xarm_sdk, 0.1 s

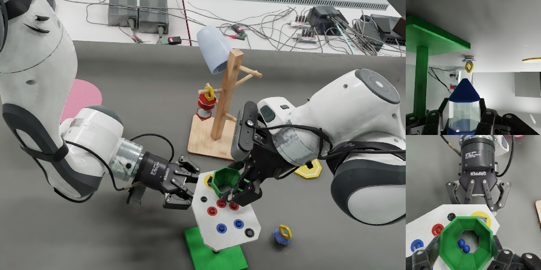R 237 10 203, 13 40 -91, 95 -32 -1, 68. L 265 39 114, -32 -92 -24, 95 -33 -3, 40. Camera -116 197 787, 63 -19 -75, -13 -98 14
right.set_servo_cartesian([236.5, 9.6, 203.2, -179.6, -24.9, 70.9])
right.set_gripper_position(677)
left.set_servo_cartesian([265.5, 39.1, 114.4, -172.9, 75.9, 77.9])
left.set_gripper_position(403)

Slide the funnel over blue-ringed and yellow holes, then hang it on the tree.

right.set_servo_cartesian([240.9, 19.8, 203.0, -179.6, -25.1, 70.7])
right.set_gripper_position(279)
left.set_servo_cartesian([265.6, 38.9, 114.1, -172.9, 75.9, 77.9])
left.set_gripper_position(8)
